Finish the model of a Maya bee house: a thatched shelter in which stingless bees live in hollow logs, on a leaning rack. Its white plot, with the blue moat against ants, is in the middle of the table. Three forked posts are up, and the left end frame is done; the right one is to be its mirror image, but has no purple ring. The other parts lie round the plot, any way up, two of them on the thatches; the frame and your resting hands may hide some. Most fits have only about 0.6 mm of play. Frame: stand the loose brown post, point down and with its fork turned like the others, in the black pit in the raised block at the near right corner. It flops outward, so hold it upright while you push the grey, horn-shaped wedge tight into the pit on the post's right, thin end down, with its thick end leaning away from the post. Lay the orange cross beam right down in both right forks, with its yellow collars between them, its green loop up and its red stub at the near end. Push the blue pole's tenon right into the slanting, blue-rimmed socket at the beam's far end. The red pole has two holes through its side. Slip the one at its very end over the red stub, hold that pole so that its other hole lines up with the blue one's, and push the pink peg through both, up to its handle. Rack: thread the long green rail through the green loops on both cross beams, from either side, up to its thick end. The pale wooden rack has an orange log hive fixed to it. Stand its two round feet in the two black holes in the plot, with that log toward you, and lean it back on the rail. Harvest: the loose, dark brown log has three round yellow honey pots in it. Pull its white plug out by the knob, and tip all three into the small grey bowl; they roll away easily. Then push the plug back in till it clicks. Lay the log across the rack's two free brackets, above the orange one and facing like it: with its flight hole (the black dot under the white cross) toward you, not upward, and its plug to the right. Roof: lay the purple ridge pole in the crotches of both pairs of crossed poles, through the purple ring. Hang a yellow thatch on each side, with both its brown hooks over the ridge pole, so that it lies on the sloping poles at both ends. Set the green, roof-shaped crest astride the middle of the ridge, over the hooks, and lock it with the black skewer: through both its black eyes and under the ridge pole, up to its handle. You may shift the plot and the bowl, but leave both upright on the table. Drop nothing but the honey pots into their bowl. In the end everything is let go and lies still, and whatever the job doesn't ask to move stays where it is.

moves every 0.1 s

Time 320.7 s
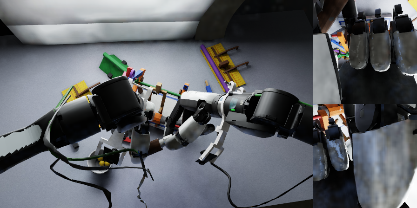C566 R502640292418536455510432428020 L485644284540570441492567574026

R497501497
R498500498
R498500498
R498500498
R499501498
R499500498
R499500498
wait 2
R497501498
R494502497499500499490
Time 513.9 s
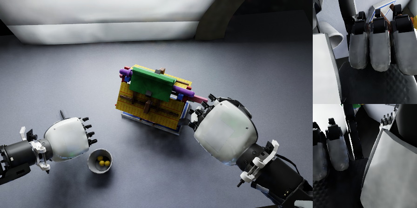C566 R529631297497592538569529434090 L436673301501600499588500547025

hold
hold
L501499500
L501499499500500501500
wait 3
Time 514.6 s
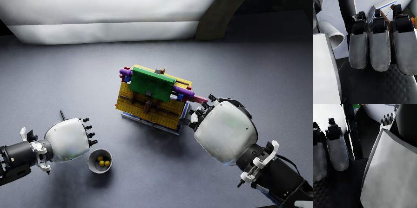C566 R529631297497593538569529434090 L436673300500600499588500547025

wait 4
L500507500
L500513500
L501517500
L501519498
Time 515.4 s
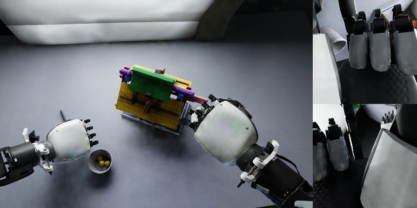C566 R529631297497593538569529434090 L436676301499600500588501547025

L501515499
L501512499
L501508498500500499472
L500506497500500500472
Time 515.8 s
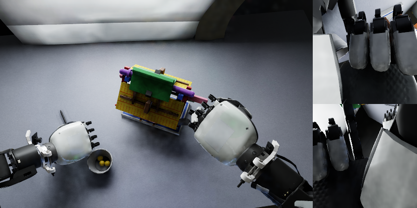C566 R529631297497593538569529434091 L436680301500600501588500547015

L500506496499500500485
L501506495499500499492
L501507495499500499492
L501508494499499500492
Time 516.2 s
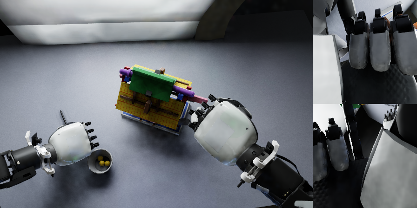C566 R529631297497593538569529434091 L436680301501600502588498547012

L500507494
L500507494
L501498498
L502489502
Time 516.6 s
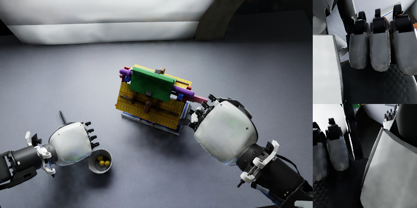C566 R529631297497593538569529434091 L436680300500600500588499548012

L501481502
L499476502
L497484502
L497493501
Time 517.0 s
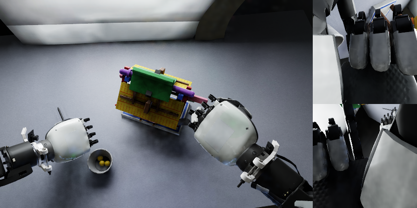C566 R529631297497593538569529434091 L436673301500600500588500548012

hold
hold
hold
L509491496500505497492
L516482493500510495492
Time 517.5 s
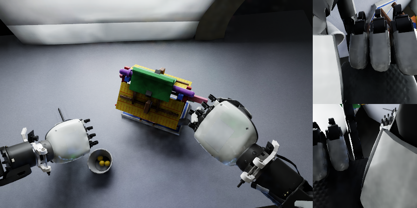C566 R529631297497593538569529434091 L438672300502600499590499545012

L524473491502515493492
L527469490503516492492
L529470489502517491492
L529471488502517491492
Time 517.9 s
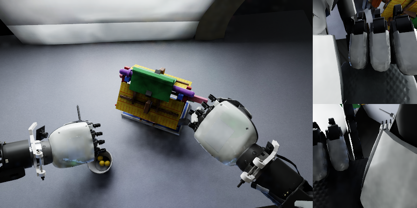C566 R529631297497593538569529434091 L449661296514599499596487524012

L527473489502517491492
L526475489502517491492
L527477490501517490492
L527478490501517490492
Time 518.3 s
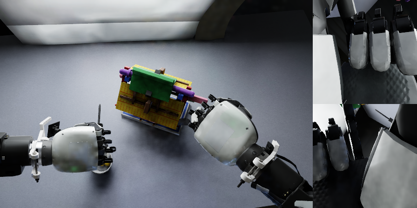C566 R529631297497593538569529434091 L460651291526596496596474502012

L527480492501517490492
L527481491500517489492
L526484494500516489492
L524488496499514490492
